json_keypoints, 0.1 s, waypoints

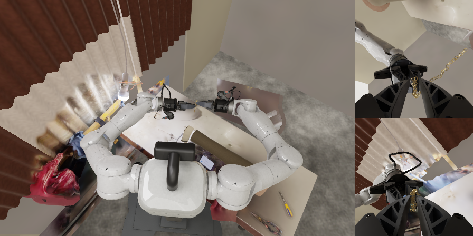R 455 -92 311, 16 98 -14, 65 -21 -73, 10. L 446 -65 306, 8 -99 -13, 66 15 -73, 26. Camera -153 -18 1274, 47 3 -88, 8 -100 1
{"right": {"points": [436.4, -209.8, 328.2, 445.3, -89.3, 322.3, 464.8, -95.5, 300.4]}, "left": {"points": [436.2, 53.6, 320.8, 461.4, -61.7, 289.1, 431.1, -68.5, 322.5]}}

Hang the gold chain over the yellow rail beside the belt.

{"right": {"points": [435.6, -201.5, 328.0, 447.1, -82.0, 318.9, 460.1, -86.0, 304.3]}, "left": {"points": [436.2, 53.5, 319.4, 460.7, -62.0, 288.4, 430.9, -68.5, 321.3]}}
